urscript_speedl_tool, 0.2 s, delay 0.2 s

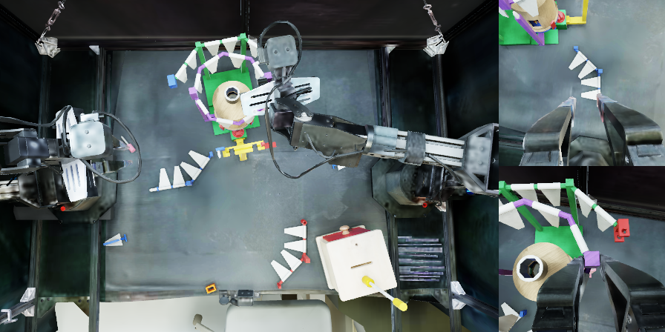R 54 602 244, -17 71 68, 97 2 22, 14. L -231 558 71, 52 85 10, 21 -2 -98, 21. Camera 857, 2 100 9, 100 -2 0

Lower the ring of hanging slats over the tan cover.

speedl(in_tool([0.001, -0.002, -0.002, 0.00, 0.00, 0.00]), a=5) # right
rq_move(255) # right
speedl(in_tool([0.000, 0.000, 0.000, 0.00, 0.00, 0.00]), a=5) # left
rq_move(165) # left
